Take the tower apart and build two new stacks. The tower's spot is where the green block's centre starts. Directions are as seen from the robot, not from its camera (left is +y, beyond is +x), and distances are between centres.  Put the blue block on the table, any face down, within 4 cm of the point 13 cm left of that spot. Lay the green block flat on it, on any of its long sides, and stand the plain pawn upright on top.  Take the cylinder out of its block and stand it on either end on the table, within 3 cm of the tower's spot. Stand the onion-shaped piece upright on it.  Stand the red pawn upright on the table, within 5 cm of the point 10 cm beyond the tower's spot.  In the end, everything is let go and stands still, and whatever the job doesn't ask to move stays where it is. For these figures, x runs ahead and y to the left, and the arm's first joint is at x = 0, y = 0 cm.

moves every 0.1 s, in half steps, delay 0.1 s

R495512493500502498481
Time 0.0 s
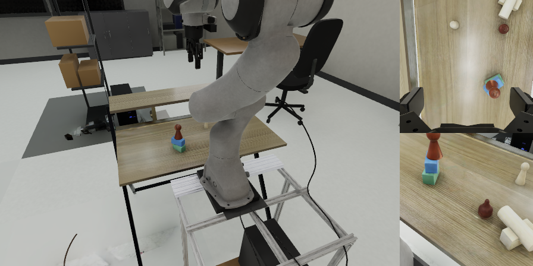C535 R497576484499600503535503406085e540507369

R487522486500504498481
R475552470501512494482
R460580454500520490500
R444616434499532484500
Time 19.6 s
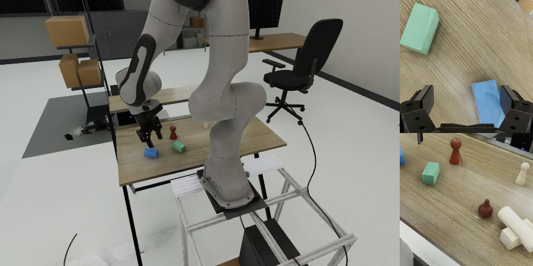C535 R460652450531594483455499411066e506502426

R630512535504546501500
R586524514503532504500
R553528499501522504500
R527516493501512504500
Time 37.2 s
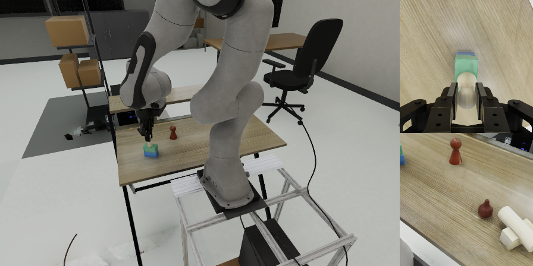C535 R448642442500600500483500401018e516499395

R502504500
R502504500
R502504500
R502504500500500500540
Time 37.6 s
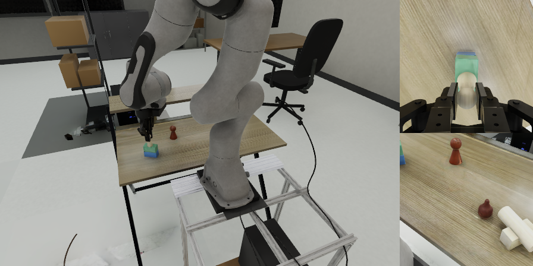C535 R448642442500600500483500401018e516499396

R502504500500500500540
R502504498500500500540
R502502500500500500538
R502486500500500500524
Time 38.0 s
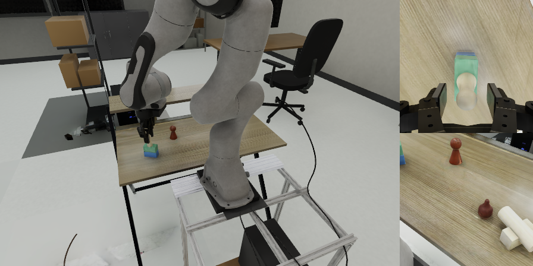C535 R448643442500600499483499401055e516499396

R502470502502500500511
R502448502
R505428503
R527422516502498498500
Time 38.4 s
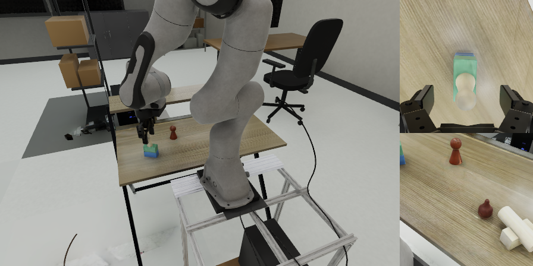C535 R448641442501600498482498402066e517499395

R549424524503496495500
R588440538502494489500
R618458547501492484500
R648478558500490478500
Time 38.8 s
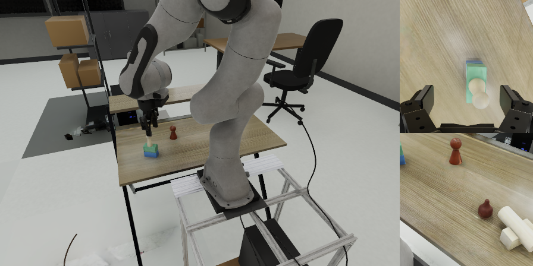C535 R454635446505600497482498402066e521499389

R665492563501490471500
R673502560501490469500
R672506556499490468500
R673510550498490466500
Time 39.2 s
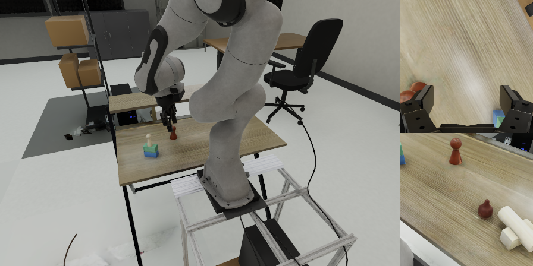C535 R480637457521598496486500401066e521500387

R670512546498490466500
R669520538496490466500
R666528533494490466500
R653536527493492471500
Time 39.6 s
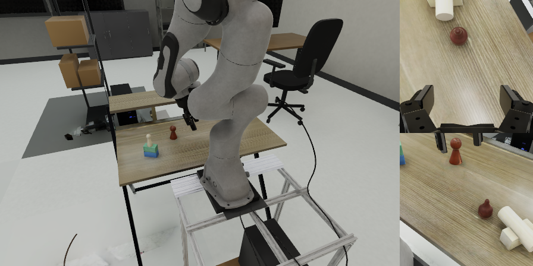C535 R506639465539592497489502401066e517499390

R640546523494492475500
R613548517495496481500
R591550511496498487500
R558542504496500490500
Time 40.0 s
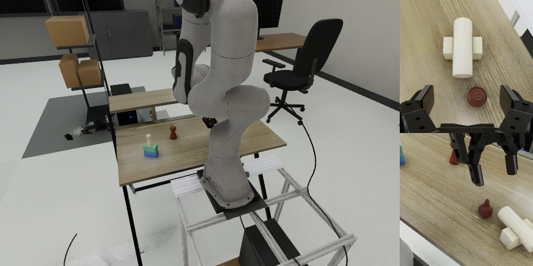C535 R526646468550586497494500400066e514499401

R535534502499502494500
R517518505
R508504511
R504494513
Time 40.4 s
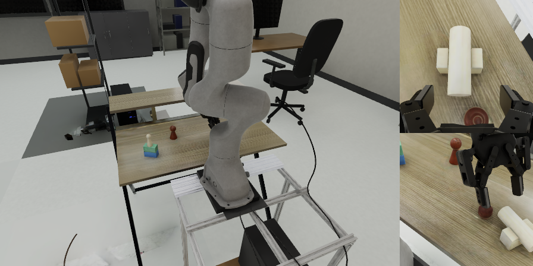C535 R530652467551586495493498400066e515498411

R506490513503500493500
R508490511503500493500
R509490507501500494500
R509492505
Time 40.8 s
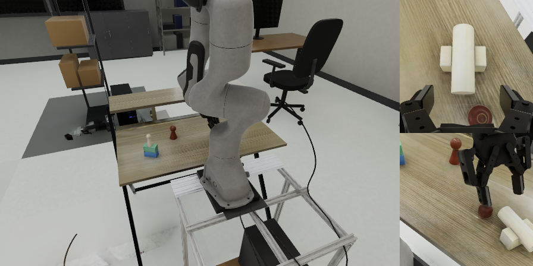C535 R530651468551586496493499400066e516498412

R509494503
R504496501
hold
hold
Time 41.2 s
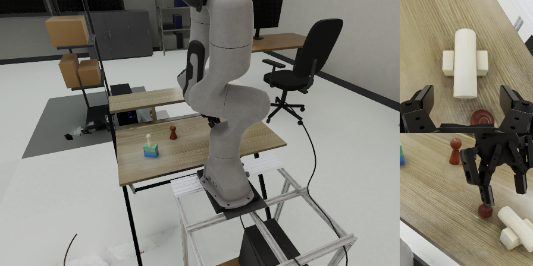C535 R530651469553585496493499400066e516498412

hold
R504506499
R510512500
R516528499
R520544497
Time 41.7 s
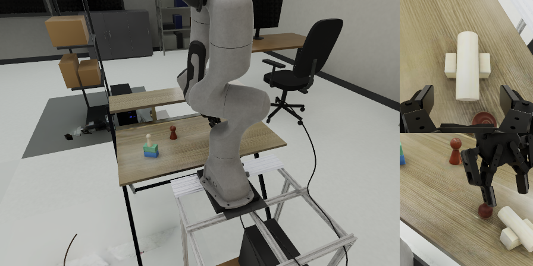C535 R532651470555584498495501400066e517498414

R513556494497504505500
R505562493495504509500
R497554494493506509500
R495542495493506509500
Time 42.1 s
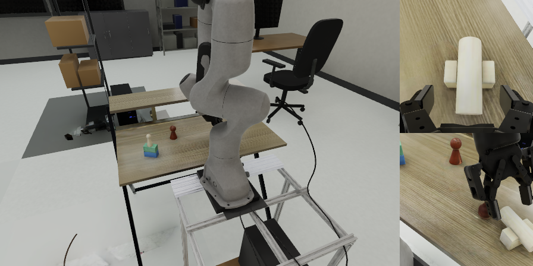C535 R535657469555583499495502400066e521499423

R495528497495504507500
R498518498497502505500
R500512498496502503493
R502508498496502503493
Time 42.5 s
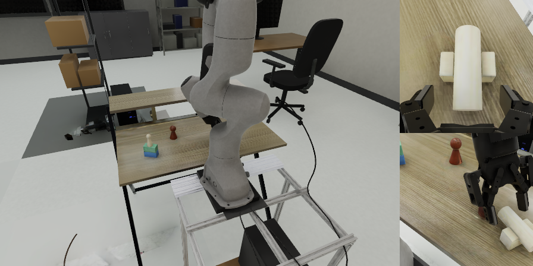C535 R534659469554584498494501400066e524501428

R502508498496502503486
R501508496496502503493
R499510496496502503485
R499508496496500503491
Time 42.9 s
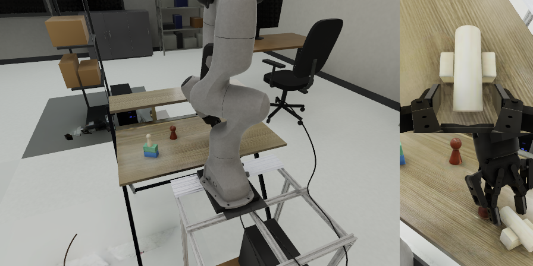C535 R535660469553585497493500400052e524501429

R500506498498500502483
R500504500500500500490
R500500502500500500486
R498498502500500500493
